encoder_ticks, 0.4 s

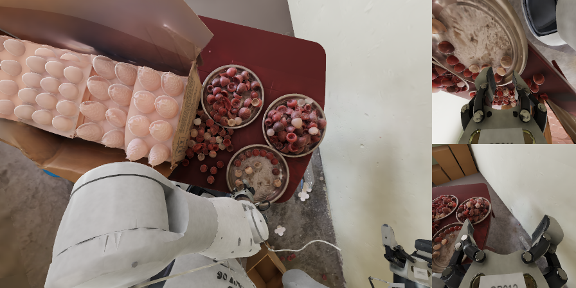R joints -80 -58 121 -130 -35 -8 79, 456 -350 297, 92 25 -29, 25 -97 -2, 126. L joints 149 86 -144 -120 7 -9 -45, 274 9 67, 16 -3 -99, -86 49 -16, 36. Camera 389 200 704, -3 -2 -100, 53 -85 0
1142,1393,3421,569,1653,1961,2952,126,3744,3026,407,685,2124,1940,1536,36

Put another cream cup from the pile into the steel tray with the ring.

1142,1393,3421,569,1653,1961,2952,126,3725,3015,440,671,2236,1876,1586,36
